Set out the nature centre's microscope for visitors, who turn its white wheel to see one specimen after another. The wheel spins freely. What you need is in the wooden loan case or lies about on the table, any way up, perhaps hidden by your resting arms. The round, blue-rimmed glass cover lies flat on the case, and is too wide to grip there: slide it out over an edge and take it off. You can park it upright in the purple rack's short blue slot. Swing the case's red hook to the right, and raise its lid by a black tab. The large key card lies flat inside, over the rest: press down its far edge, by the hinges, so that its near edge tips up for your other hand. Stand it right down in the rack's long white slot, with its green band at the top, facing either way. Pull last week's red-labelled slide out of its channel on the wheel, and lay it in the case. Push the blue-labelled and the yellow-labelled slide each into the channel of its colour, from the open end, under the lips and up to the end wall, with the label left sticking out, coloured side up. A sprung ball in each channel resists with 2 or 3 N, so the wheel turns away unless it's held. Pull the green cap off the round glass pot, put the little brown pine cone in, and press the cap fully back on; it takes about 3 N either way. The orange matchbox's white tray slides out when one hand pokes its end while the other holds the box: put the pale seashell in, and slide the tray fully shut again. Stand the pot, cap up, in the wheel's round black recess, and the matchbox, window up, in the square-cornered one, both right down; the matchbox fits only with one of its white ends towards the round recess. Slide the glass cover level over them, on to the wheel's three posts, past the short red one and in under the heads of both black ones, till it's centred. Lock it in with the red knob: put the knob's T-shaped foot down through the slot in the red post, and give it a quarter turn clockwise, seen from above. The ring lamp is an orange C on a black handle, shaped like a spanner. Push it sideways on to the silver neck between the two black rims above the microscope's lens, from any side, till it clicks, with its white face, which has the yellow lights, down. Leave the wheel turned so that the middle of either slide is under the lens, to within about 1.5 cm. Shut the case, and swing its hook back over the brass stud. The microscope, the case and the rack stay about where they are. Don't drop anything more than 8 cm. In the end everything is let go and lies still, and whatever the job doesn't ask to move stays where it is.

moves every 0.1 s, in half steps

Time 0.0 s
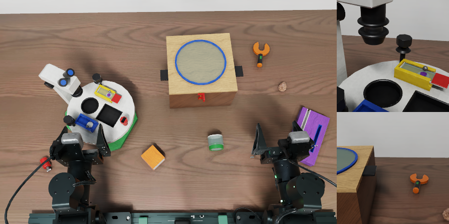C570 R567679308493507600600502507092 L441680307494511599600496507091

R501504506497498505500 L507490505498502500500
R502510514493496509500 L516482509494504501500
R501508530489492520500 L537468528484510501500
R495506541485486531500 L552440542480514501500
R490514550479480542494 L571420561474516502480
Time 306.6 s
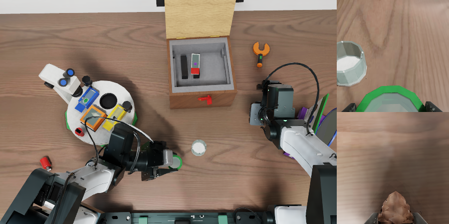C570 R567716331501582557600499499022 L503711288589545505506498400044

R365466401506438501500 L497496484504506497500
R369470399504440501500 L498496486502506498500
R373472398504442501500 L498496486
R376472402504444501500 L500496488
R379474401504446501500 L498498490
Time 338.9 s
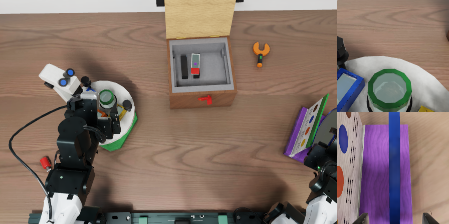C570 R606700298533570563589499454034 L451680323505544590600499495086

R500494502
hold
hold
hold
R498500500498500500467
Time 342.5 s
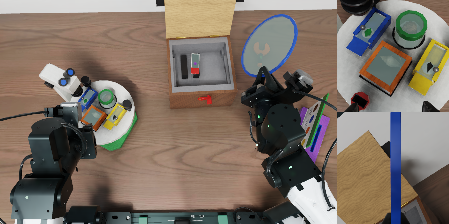C570 R553651333506513599581557488004 L444670304498570571600499504041

R367536480504476538497
R365538472503474538497
R367540460499472539497
R370542451497470539497
R372546441494468538497
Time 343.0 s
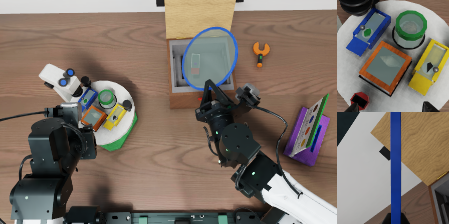C570 R518656326476506597562578511004 L444670304498570571600499504041

R373550433490466538497
R373556422486462537497
R374558414484460537497
R378560407480456538497
R382564403476454537497
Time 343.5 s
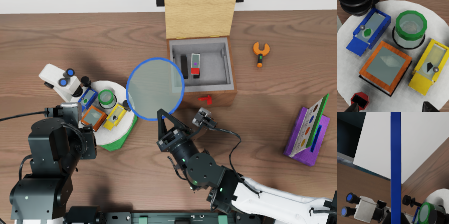C570 R489664309448502585534592519004 L444670304498570571600499503041

R378554403472448539497
R372544404471442544497
R383544419469442542497
R393542431468442538497
R403532456473458529497
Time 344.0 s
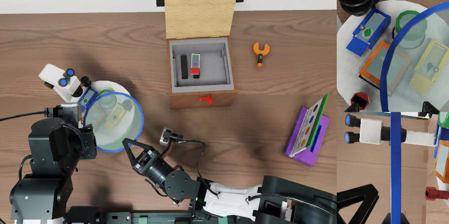C570 R467677295423500564507600507004 L444670304498570571600499503041

R408524473480470524497
R416514494489488518497
R420510510496500513497
R438508527499510506497
R455506542501514504497
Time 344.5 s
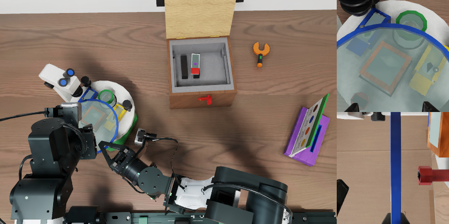C570 R452683296420500559500600500004 L444670304498570571600499503041

R471506544500516502497
R480512538500514500497
R495516531500512500497
R504518526500510500497
R508512521502508502497
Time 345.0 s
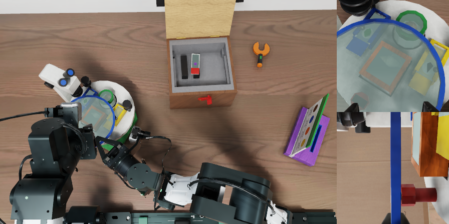C570 R448689300424503564502600498004 L444670304498570571600499503041

R505502515503506504497
R504496513503504504497
R504494511
R504494511
R504494511
R504494510
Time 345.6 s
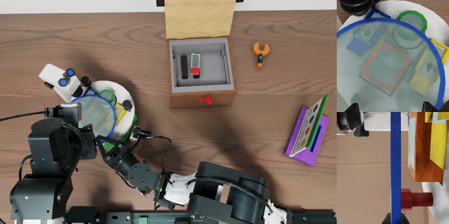C570 R448689301424502565501600499004 L444670304498570571600499503041

R503494508
R501496504
hold
hold
R498496500
R498496502
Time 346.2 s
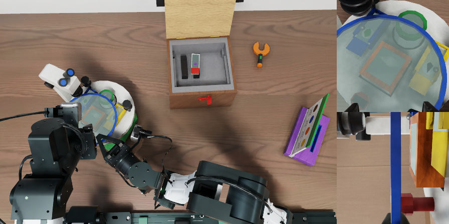C570 R448689302425501566501600499004 L444670304498570571600499503041

hold
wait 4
R500500500
R502500502
R506502509500502500497
R506504513
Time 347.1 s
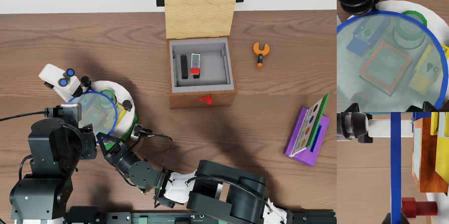C570 R449688303426500567500600500004 L444670304498570571600499503041

R509506515500504500497
R506506513
R505506507
R503504506
R503504504
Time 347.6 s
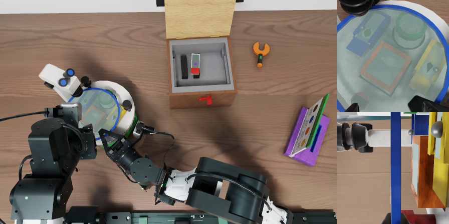C570 R450689306427500568500600500004 L444670304498570571600499503041

R500504500
R500504498
R500504498
R500504498
R500504498
R500504498
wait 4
R502502502
R503502504500502500497
R508502511
R511504518500506500497
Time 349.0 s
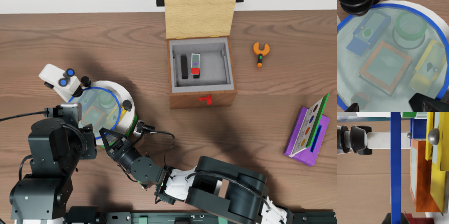C570 R450689306427500568500600500004 L444670304498570571600499503041

R515504526500508498497
R517504528500508498497
R514502522500506498497
R514502520500506498497
R508502513
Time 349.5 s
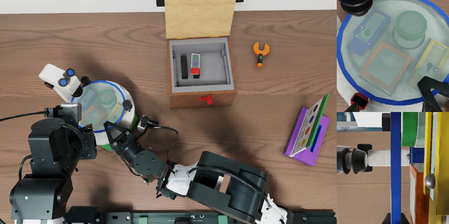C570 R453689311430500571500600500004 L444670304498570571600499503041

R508502509
R505502507
R505502507
R505502507
R505502507
R505502507
R505502507
R505502507
R505500505
R505502505
R505500505
R505500505
R505500505
R505500505
R505500505498502500514
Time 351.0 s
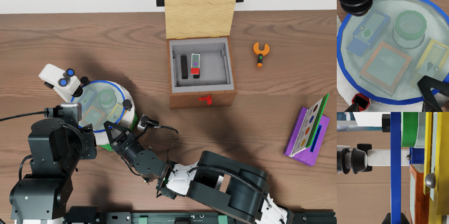C570 R453689312430500571501600500005 L444670304498570571600499503041

R505500503498502500506
R499498494500500502511
R482496469500492502505
R476496457500488502505
R471496452500486502500
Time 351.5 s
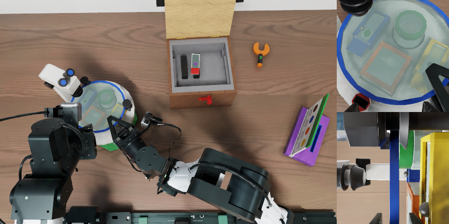C570 R455690315433501574501600500017 L444670304498570571600499503041

R465496437500484502500
R461496428500480502500
R461496426500480502508
R463498429500480502508
R473498448500486502505
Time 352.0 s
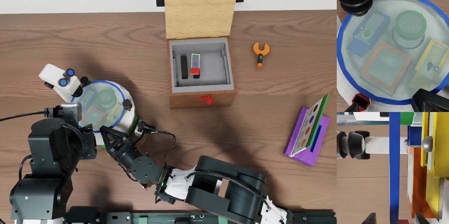C570 R451690307428501570501600500025 L444670304498570571600499503041

R479496463500488502500
R485496470500490502500
R485496470500490502500
R485496470500490502500
R485496470500490502500
R485496472500490502500
R485496474500492502500
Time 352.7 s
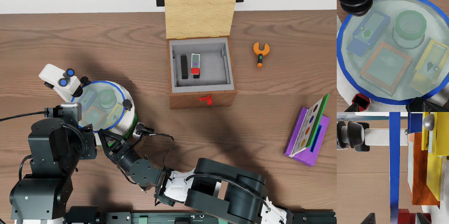C570 R450690305427501568501600500025 L444670304498570571600499503041

R491498481500494502500
R494498489
R497500496
hold
hold
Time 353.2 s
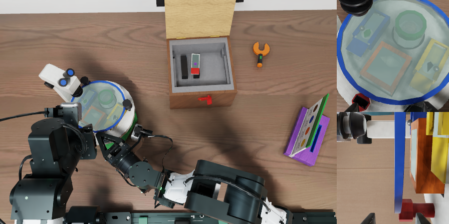C570 R449689303426500567500600500025 L444670304498570571600499503041

R511504492498498498500 L492504501491496497500
R522506486 L484508501485490494500
R535502478 L462516503469480487500
R540494473 L444520504460474480500
R538484473 L428532504451470474500
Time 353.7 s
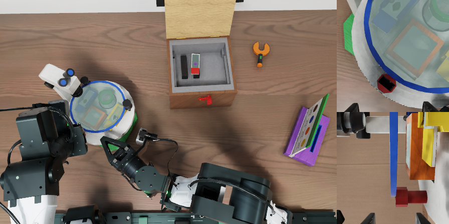C570 R453689299424501565501600500025 L435675302493585553598496520041

R535478478 L421540503448472470500
R522480488 L413552501448474470506
R511486496 L406558498447474473506
R508500501500506498500 L401570493447476473506
R509504503500506498500 L395582494445476473500
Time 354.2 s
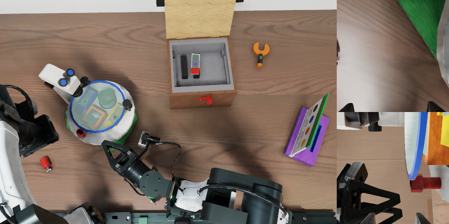C570 R454685296423500564500600500025 L414689299505599510587491548048

R509504505500506498500 L395596490445478475500
R509504507500506498500 L396604487443480477500
R509504507 L410594485451484484500
R507504507 L423584487460488491500
R507502505 L447558489471492495500
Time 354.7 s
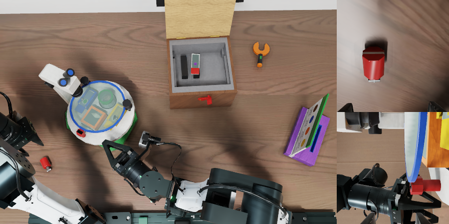C570 R455685296424500566500600500025 L396710297523595478578495562048

R505502503 L462540492479494497500
R504502501 L479520494486496500500
L487512496492498501500
L493506497494498503500
L493506497
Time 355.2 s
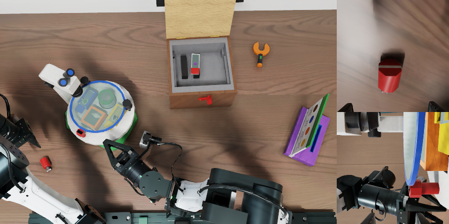C570 R455686297425500567500600500025 L393713297524593473577498563048

L495506497
L495506497
L496506499
L498504498
hold
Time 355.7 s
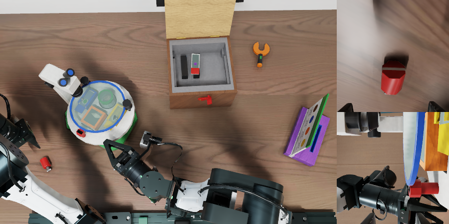C570 R455686297425500567500600500025 L393713296523593472577500564048

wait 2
L513506492500504498500
L526512485498508498500
L538532471498514498500
L544544460498518498500
L541544465500520498500
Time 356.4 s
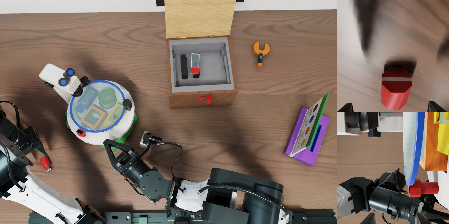C570 R455686297425500567500600500025 L397721291524592468579501562048

L534542474500518498500
L524530486500514498500
L519522491500510498500
L504514501504508499500
L495510507504506501500
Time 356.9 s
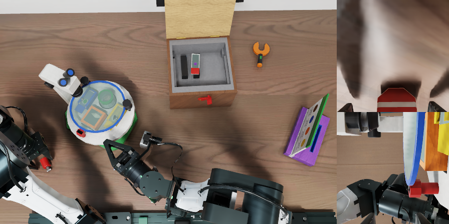C570 R455686297425500567500600500025 L398726290521593469581501559048

L499506504
L500504502
L501504504
L501504504
L501504504
L501502504
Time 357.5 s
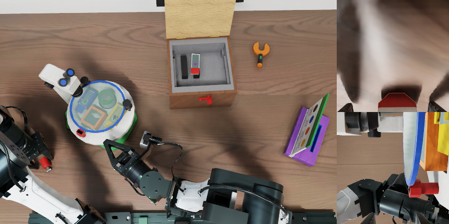C570 R455686297425500567500600500025 L398727290521593469581501558048

hold
hold
L502502502500502500460
L502502500500500500460
L502500500500500500473
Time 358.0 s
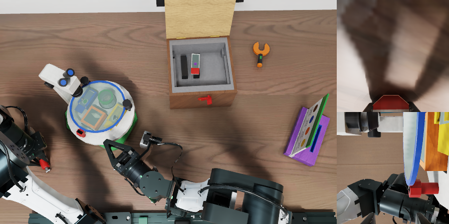C570 R455686297425500566500600500025 L397727291521593469582501557021

L502500500500500500480
L504500499500500500480
L502500500500500500480
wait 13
L497482505503500504490
L490464512507500505490
L502438512515504504490
L512416510523510502490
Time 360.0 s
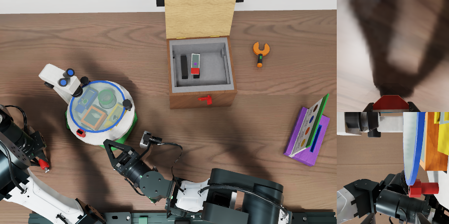C570 R455686297425500566500600500025 L398723290520593470583500556021

L527396518543522505490
L543392523557532502490
L549392528567538501490
L548398530573542498490
L554406529572544496490
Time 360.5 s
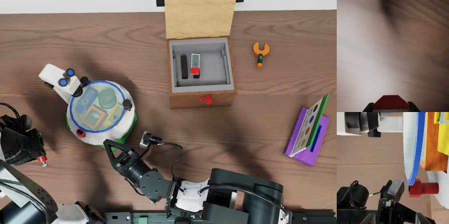C570 R455686297425500566500600500025 L406702293513599502592488537021

L556410533575546497490
L556412533577546497490
L557414535577546497490
L559418535579546497490
L561422536579546497490
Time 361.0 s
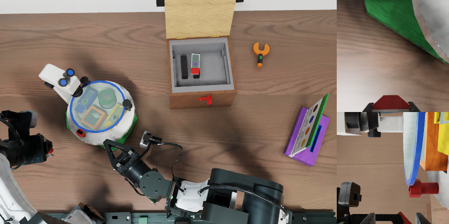C570 R455686297425500566500600500025 L416688297518590541598479503021

L563424536581546498490
L563424538583546498490
L565428537583546500490
L567428537585546500490
L569436535585546498490
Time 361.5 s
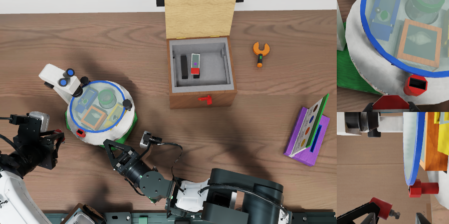C570 R455686297425500566500600500025 L427679303531563571594488469021

L571440534583546496490
L557458525564536493490
L541472513543524491490
L528488507527516491490
L519498503517510493490
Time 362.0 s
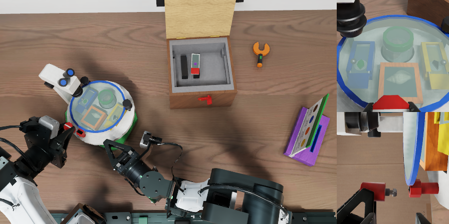C570 R455686297425500566500600500025 L434678307543541580588499453021

L514496502511508494490
L511494502509506494490
L507488503510506496490
L507486503509506494490
L507484503510504496490
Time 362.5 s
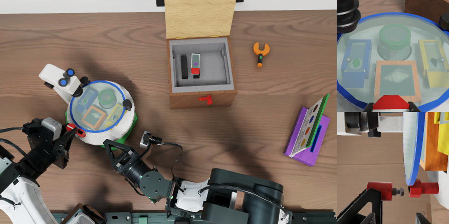C570 R455686297425500566500600500025 L434680307544540580588499452021

L507482503510504496490
L506482501508504497490
L506480501508504497490
L504482501508504497490
L502484502506502499490
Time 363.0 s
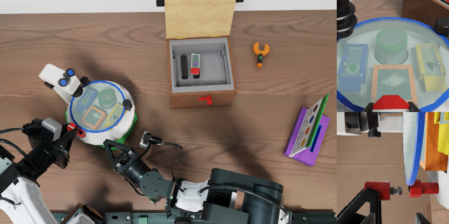C570 R455686297425500566500600500025 L435679307546537580587499450021

L500488502
L498490502
L496492503
L496494503
L496494503
L496496501
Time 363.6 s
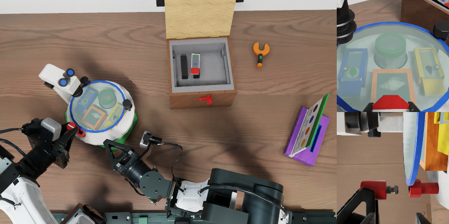C570 R455686297425500566500600500025 L435678307547536581587499450021

L498498500
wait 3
L496502503500502498490
L497502505
L499506504501506496490
L503510504504510497490
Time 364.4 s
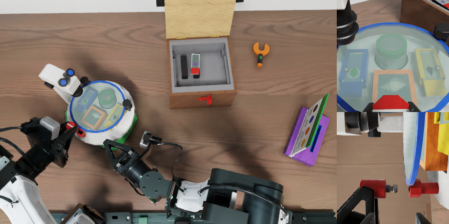C570 R455686297425500566500600500025 L435678307548536580586498449021

L506514501504510497490
L506516499504506497490
L506510497504504501490
L507508495
L507508495
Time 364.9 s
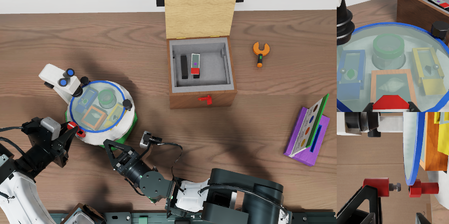C570 R455686297425500566500600500025 L435679307550535579585499447021

L505508495
L505508495
L507508495
L508508497
L508508497
L505510495
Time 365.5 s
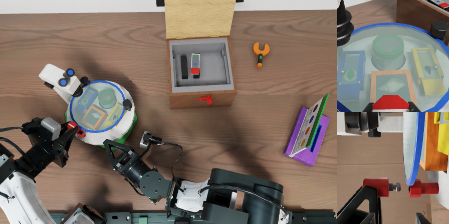C570 R455686297425500566500600500025 L435679307551535579584500446021

L505510495
L504508497
L504506497
L502504500
hold
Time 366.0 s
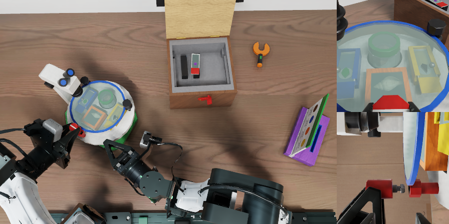C570 R455686297425500566500600500025 L436680307551534579584499446021

hold
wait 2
L498504500
L498508500
L500512500
L500516500
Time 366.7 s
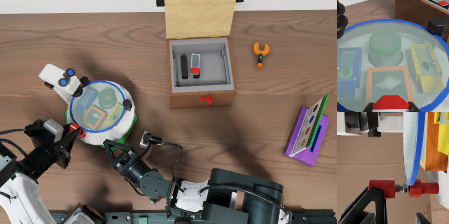C570 R455686297425500566500600500025 L436681307551534579584500446021

L500518500
L500518500
L500516500
L500512500
L498510500
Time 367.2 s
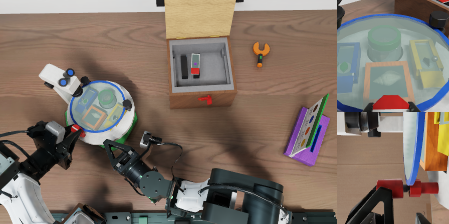C570 R455686297425500566500600500025 L436683307551534579584500446021

L498508500
L500506500
L500504500
L500504500
L498504500
L498504500
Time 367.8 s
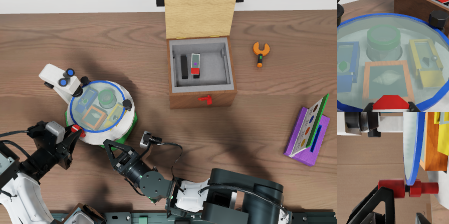C570 R455686297425500566500600500025 L436683307551534579584499446021

L498504500
hold
hold
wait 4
R518492509500496498500
R535484516501494496500
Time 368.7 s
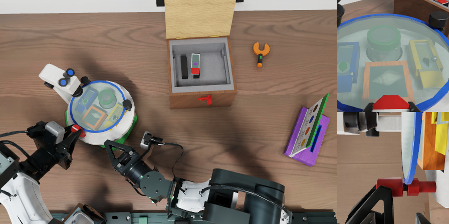C570 R457686296425502566502600500025 L436683307552533579584499446021

R575458524505484493500 L498502500498500502514
R605438535508478488500 L498502500498500502509
R624420535513472483500 L498502500500500502518
R623410530517466483500 L502494500502500502510
R617396529524462484500 L486478490507498503506
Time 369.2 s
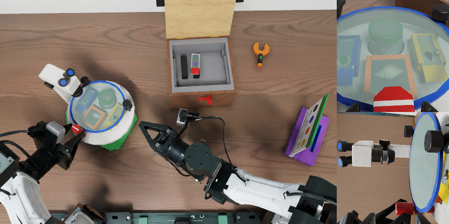C570 R480675306421509561513599502025 L436685307551536578584498446040

R611382530529462483500 L468464481509498507500
R607390530531462478506 L464448480508492513500
R603386533534462476506 L469438483510490523500
R602398541536466472505 L488430480497480517500
R602414549537470467500 L499424480484468513500
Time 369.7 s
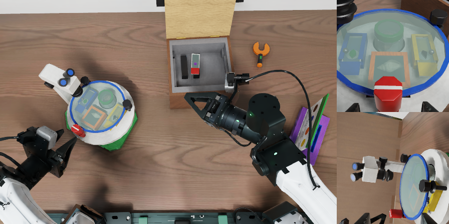C570 R511658319418523552533594511032 L433677301543541581588499453040

R599426556539476465500 L499422480472454503500
R596436565542482462500 L498424478464442492500
R598458576544492458506 L497432480461436484500
R602474586543500454506 L492436479460430482500
R601500592540508450505 L484444480461424484500
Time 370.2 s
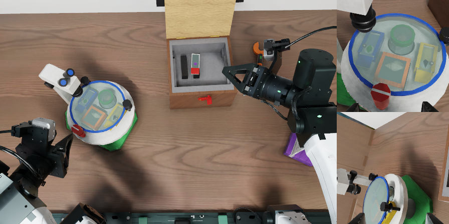C570 R534651333425535556556579525039 L436662297518557580598496481040

R598518595538516449500 L479446481465420488500
R595560591527522447500 L472458489466416492506
R598592589517530446500 L462466492469414495506
R592612588513536447500 L457476497473408499500
R587634582507538446500 L454480502478406504500
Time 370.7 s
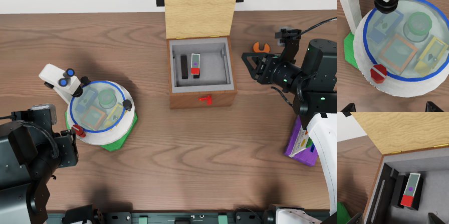C570 R549663349447544572580553527040 L439657295495576565598493516045

R588654576501544447505 L458482505489404508500
R591664572499546447505 L459480511498404511500
R588670562497548448500 L470502515504406513505
R583672557495550450500 L481522518509412515505
R580670549492548453500 L496534521516418511500
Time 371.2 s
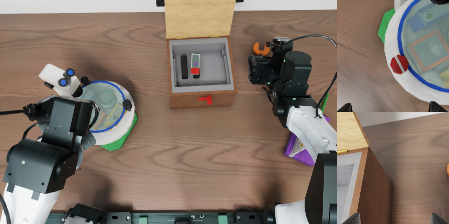C570 R563691363482550585597525506044 L439661297464582544582505557050

R578670541490548455500 L506544521522422510500
R570650531491544461500 L511548516526432508500
R561632522490538467500 L513548514527442505500
R549596512492530475500 L508532511527456503500
R538570508493524481500 L504518511525466502500
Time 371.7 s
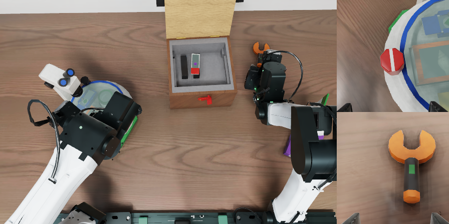C570 R572715369510553584599504485044 L443672300448579534559504581050

R526536508498516488500 L497506509519478503500
R515520507499510492500 L495500507515486504500
R512512508499506496500 L495498505511492504500
R508512509 L495498505507496505500
R508512509 L494498503505496505500
